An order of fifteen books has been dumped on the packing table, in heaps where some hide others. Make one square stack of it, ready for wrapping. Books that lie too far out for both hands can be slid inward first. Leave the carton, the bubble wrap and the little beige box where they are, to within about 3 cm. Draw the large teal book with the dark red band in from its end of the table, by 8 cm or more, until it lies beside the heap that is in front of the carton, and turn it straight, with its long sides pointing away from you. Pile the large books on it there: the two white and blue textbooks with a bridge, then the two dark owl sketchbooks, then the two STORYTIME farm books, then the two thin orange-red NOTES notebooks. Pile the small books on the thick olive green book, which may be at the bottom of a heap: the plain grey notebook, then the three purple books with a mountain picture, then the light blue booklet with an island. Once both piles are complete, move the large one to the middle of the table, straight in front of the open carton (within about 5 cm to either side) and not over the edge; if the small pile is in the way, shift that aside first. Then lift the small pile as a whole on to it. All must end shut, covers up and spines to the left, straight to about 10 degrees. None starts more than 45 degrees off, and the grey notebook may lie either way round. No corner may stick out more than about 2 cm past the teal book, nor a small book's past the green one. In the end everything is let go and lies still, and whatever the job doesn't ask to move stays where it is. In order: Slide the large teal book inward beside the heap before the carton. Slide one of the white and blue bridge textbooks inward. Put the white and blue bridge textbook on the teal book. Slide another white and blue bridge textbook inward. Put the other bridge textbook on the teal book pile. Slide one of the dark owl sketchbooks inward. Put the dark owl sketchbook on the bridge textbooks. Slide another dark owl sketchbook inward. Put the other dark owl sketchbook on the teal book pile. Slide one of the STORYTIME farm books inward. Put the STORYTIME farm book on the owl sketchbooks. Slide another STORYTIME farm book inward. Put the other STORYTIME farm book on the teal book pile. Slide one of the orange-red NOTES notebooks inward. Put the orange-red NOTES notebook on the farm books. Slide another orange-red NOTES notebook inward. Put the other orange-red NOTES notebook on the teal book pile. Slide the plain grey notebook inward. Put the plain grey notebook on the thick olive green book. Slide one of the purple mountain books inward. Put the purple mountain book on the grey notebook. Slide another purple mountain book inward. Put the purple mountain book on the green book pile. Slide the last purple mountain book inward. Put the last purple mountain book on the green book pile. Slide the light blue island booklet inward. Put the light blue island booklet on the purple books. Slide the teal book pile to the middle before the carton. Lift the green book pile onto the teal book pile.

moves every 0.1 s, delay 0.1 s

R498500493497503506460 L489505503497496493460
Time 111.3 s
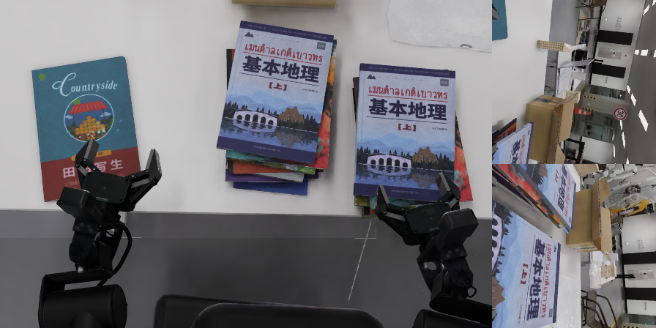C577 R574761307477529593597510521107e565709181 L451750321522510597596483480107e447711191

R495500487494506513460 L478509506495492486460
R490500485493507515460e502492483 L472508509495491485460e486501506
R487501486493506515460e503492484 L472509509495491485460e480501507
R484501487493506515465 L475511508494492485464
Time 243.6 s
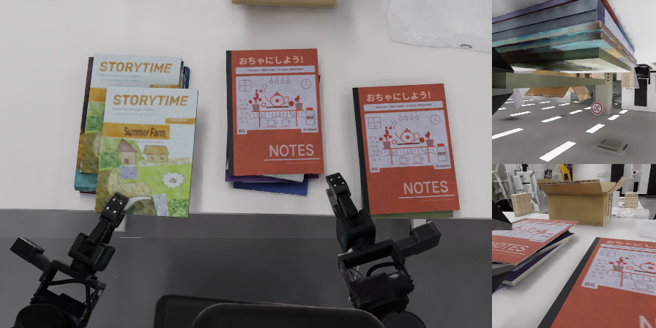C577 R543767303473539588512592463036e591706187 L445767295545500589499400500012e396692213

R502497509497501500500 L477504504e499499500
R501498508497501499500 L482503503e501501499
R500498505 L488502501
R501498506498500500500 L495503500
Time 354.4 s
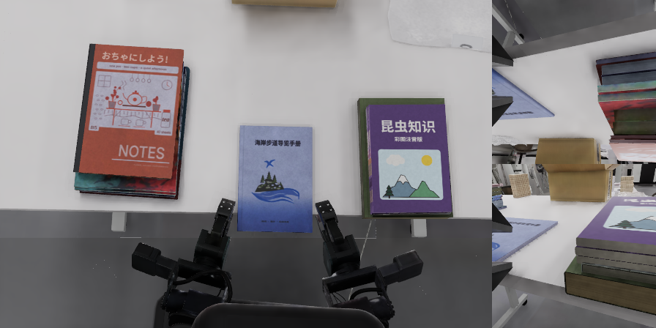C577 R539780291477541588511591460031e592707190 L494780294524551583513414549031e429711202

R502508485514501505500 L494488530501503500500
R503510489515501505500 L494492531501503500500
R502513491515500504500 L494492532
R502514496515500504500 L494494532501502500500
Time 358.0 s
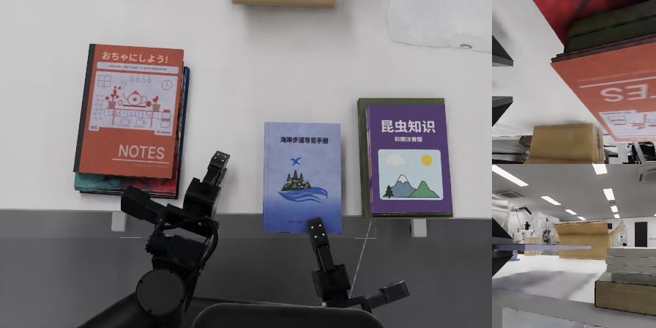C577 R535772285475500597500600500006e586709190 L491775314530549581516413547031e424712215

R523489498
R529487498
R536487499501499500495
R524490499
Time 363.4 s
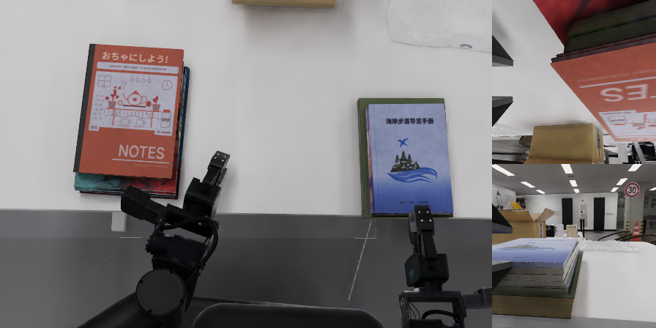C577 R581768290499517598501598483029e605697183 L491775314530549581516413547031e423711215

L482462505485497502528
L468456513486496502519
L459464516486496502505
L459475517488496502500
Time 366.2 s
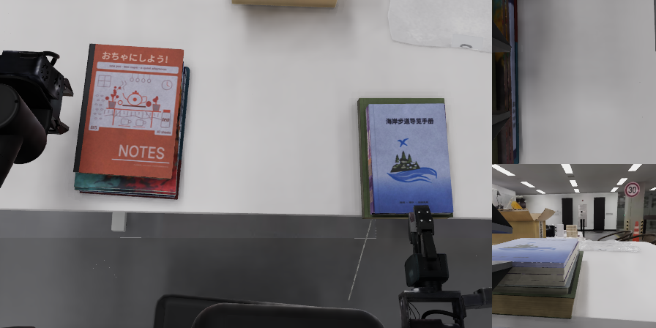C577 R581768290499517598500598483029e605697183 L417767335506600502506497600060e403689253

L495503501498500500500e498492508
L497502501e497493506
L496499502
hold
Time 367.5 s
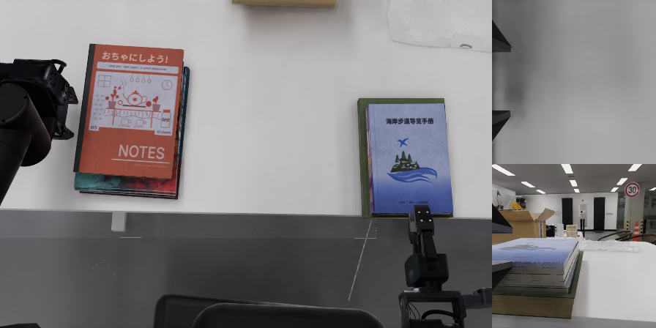C577 R581768290499517598500598483029e605697183 L416781335506600500505500600060e409691258

L502511500
L502509501
L502508500
L502507500
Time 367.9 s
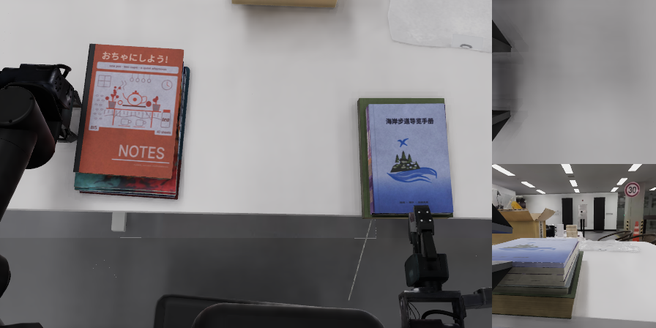C577 R581768290499517598500598483029e605697183 L417785335506600500505500600060e412692260

L502507500
L502506501
L501505501
L501503500
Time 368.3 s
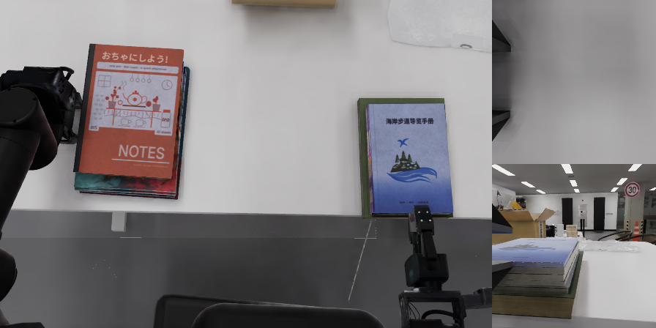C577 R581768290499517598500598483029e605697183 L417788336506600500505500600060e414693261

L501503499
L501503499
L501503499
L501502499
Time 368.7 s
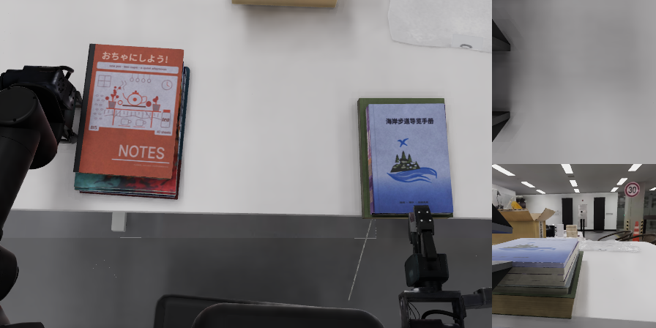C577 R581768290499517598500598483029e605697183 L417788336506600500505500600061e414693261

L501502499
L501502498
L501502498
L501502498
L501502499
L501502499
L501502499
L501502498
L501502498
L504499498
L507495498
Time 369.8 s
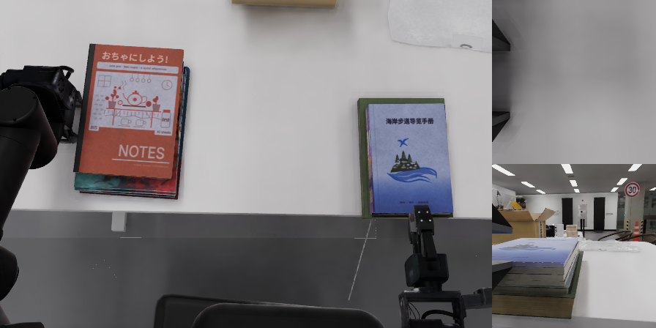C577 R581768290499517598500598483029e605697183 L417788336506600500505500600062e414693261

L508496499
L506499500
L506500499
L507500499
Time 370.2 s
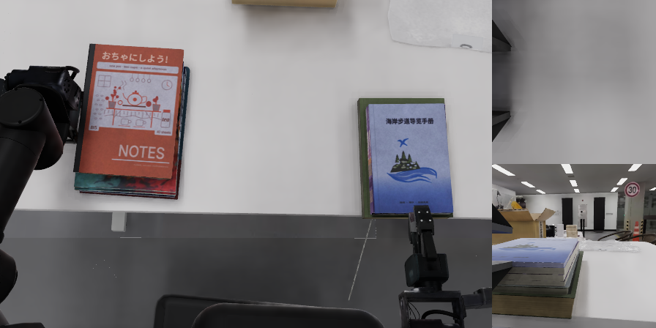C577 R581768290499517598500598483029e605697183 L419787336505600500505499600061e414693260

L510500499
L514500499
L520500499
L525501499
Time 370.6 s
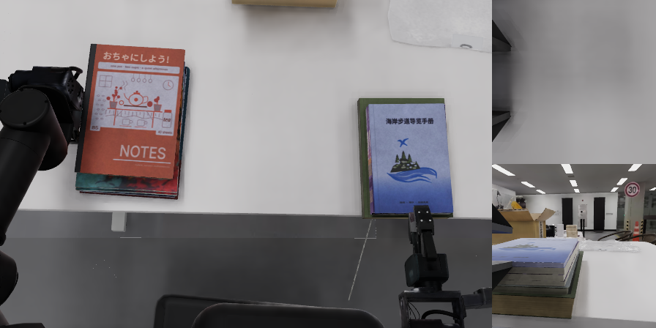C577 R581768290499517598500598483029e605697183 L421787335504600500504500600061e414694260

L532501500
L535501499
L539500499
L540500498500501498500
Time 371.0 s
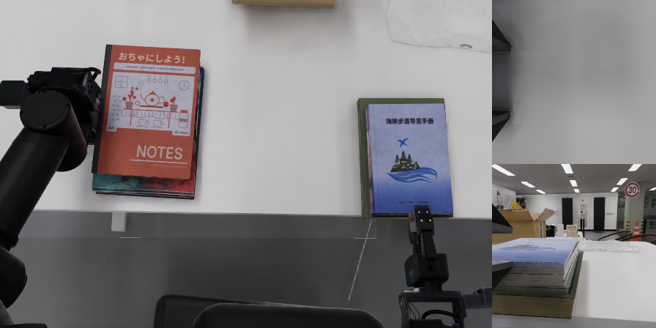C577 R581768290499517598500598483029e605697183 L429787335504600500504499600061e417696259

L541501498
L541501498
L540500498
L540500498
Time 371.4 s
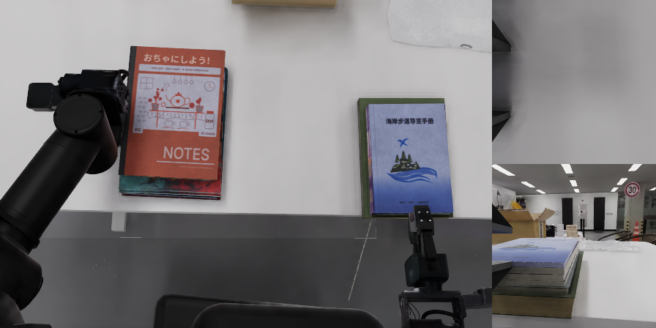C577 R581768290499517598500598483029e605697183 L442787334504600501503499600061e422699259

L540500499
L541499499
L541498499500501498500
L540498499
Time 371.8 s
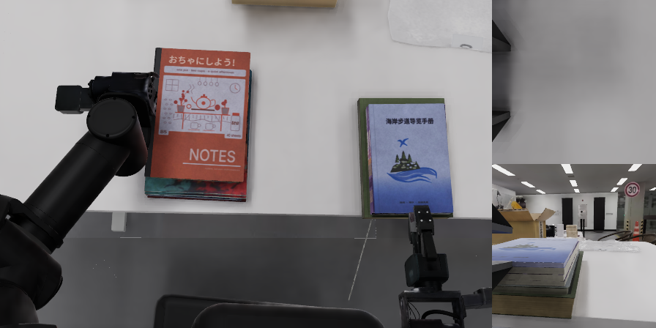C577 R581768290499517598500598483029e605697183 L454787333504600501503499600061e428701260

L540498499
L540498500
L540499500
L539499499
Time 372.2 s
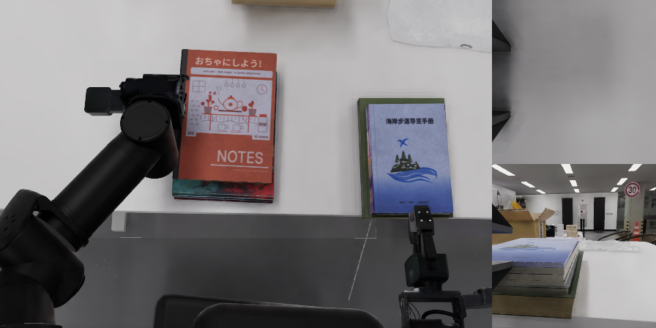C577 R581768290499517598500598483029e605697183 L467787333504600501503499600061e435703262

L538498499
L537498499499500499500
L526498499
L524498500
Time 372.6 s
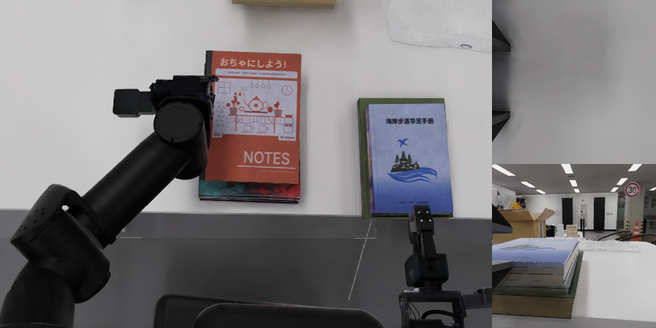C577 R581768290499517598500598483029e605697183 L478788332504600500502500600061e443703263

L522499500
L524498499e509496507
L521498499e505495507
L516497501
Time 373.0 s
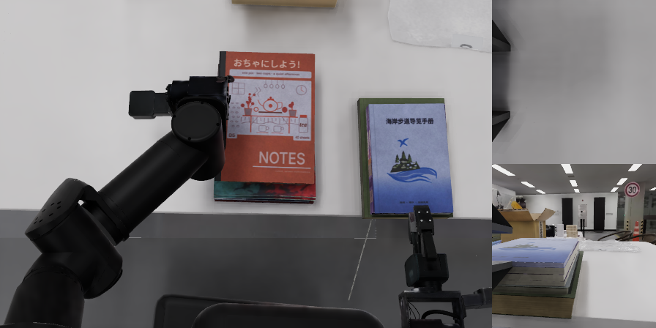C577 R581768290499517598500598483029e605697183 L485788331504600500502500600061e448702265

L513498501
L515498500
L515498500
L515498500
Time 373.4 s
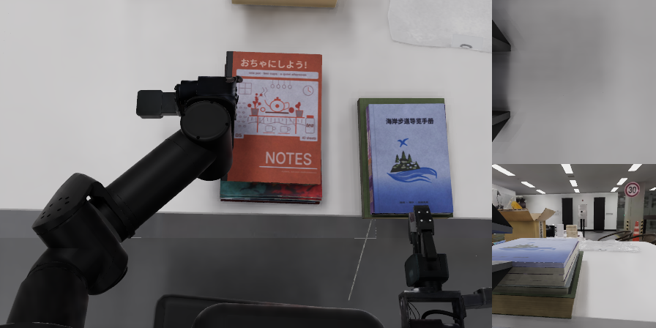C577 R581768290499517598500598483029e605697183 L488788332504600500502500600061e450701267

L515498499
L513498499e501496506
L510498499e499496505
L506497501
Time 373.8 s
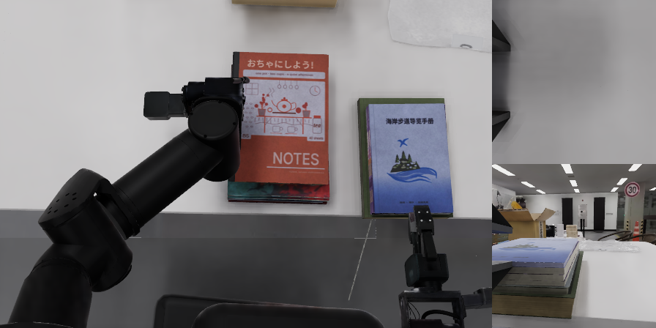C577 R581768290499517598500598483029e605697183 L491788331504600500502500600061e451701268

L505497501
L505497501
L504498501
L504498501
L504498501
L503499500
L503499500
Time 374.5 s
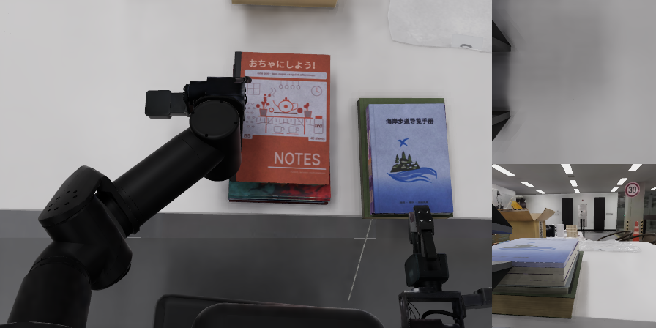C577 R581768290499517598500598483029e605697183 L492787331504600500503500600060e451700268

hold
hold
hold
hold
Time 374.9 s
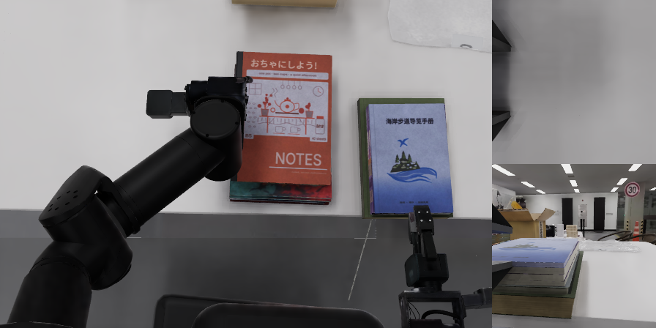C577 R581768290499517598500598483029e605697183 L493787331505600500503500600060e451700268

R501499491500500500540 L487493497500500500520
R501498482500500500540 L475485494500500500520
R501499479500500500539 L467486494500499501514
R506500490498499500520 L477483489505501500500
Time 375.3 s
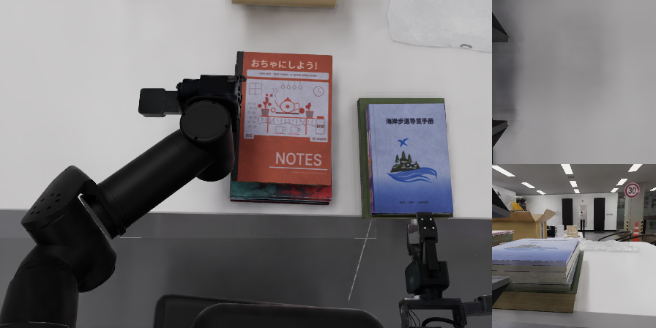C577 R581768286499517599500599483066e606695181 L489782330506600500505500600078e444701267

R512500499497498499509 L492476485509504498500
R514498504497497499500 L499476480509506497500
R513500504496497499500 L503478481509506498500
R514500504497497499500 L508479481510505498500
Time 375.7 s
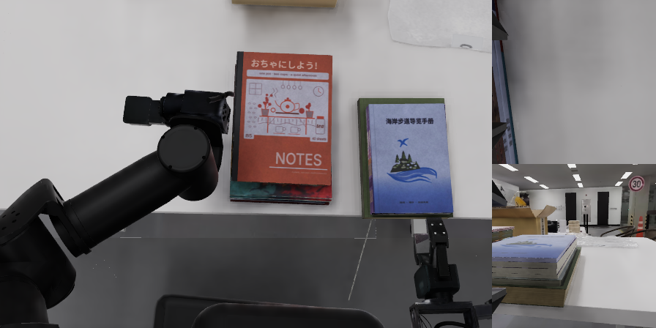C577 R585768285496521598501598479080e610692181 L488771325512599511511487599080e431702261

R513500504497497499500 L512481481509505498500e482499490
R513500504496498499500 L516485482509506498500e488499492
R513500505496498499500 L520486485510507498500
R512500504497497499500 L521489485509506498500
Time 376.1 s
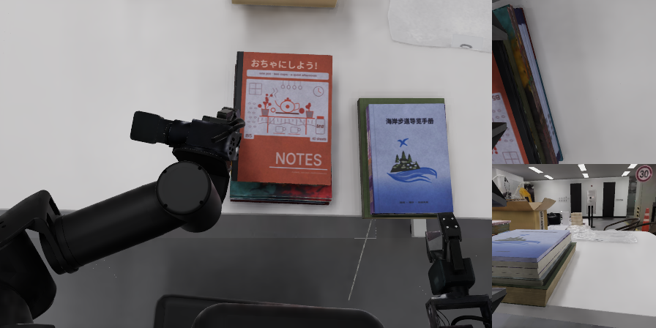C577 R590768287493527596503596474080e615689184 L497762319519595525519472594080e426703257

R513500505497497499500 L522493486509505498500
R514500506497497499500 L526495487510505498500
R514499507497497499500 L528497486509506498500
R514500506497497498500e507493503 L529500487508506497500
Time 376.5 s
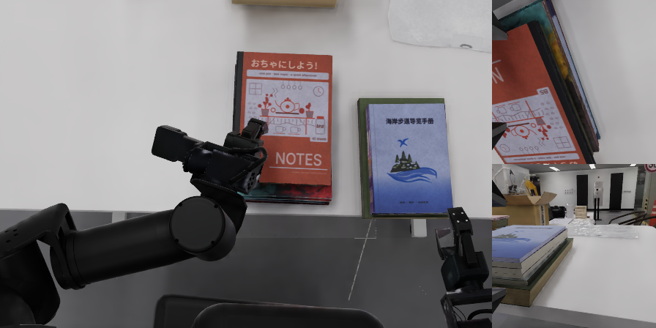C577 R594768288489531594504595469080e619685186 L509757314527589537526457586080e428705254

R514500507497498498500e506494503 L529501489509506497500
R514501505496498499500 L529503489509506498500
R512500506496497499500 L529506490509506498500e515511486
R513499509497497499500 L529507491509506498500e516511485
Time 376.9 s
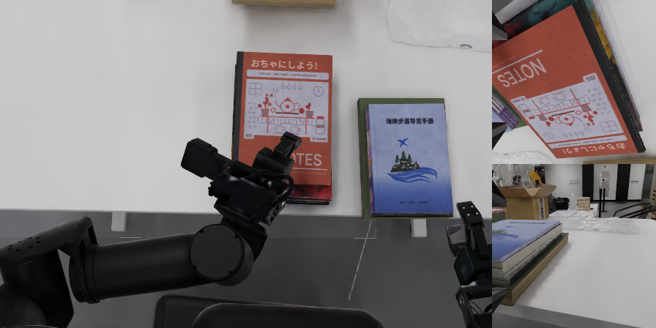C577 R599769290486536592506593464080e622682188 L523754309536581546531443576080e433708251

R513499509497498499500 L528509491508505498500
R513500509497498498500 L528511493509505498500
R511500510497497499500 L529513493510506498500
R511500510497497499500 L528513492509506499500
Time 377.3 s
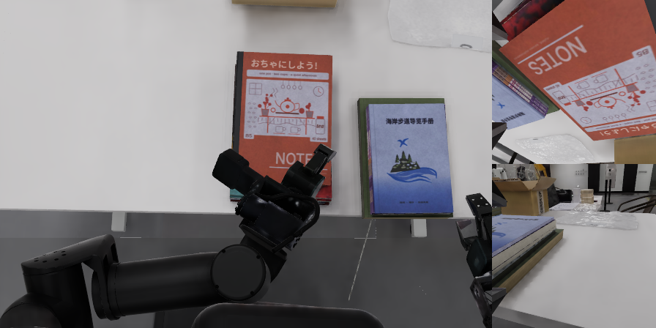C577 R603769293483541589508591460080e625680191 L537755307546571553533431564080e440711247

R510499512497498498500 L527516493509506499500
R507499513497498499500 L527517495509505498500
R505498513498497499500 L523519495508505499500
R505499509 L513514496505503500500
